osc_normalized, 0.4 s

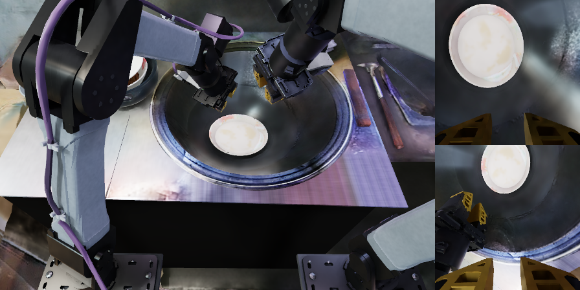R 300 -73 184, 34 19 -92, -79 -47 -39, 16. L 417 7 40, 36 -29 -89, 70 -54 46, 21. Camera -105 13 559, 59 2 -81, 1 -100 -2

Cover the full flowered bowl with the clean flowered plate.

[0.000, 0.000, 0.000, 0.000, 0.000, 0.000, 0.65, 0.012, -0.006, 0.051, -0.012, -0.013, 0.000, 0.53]
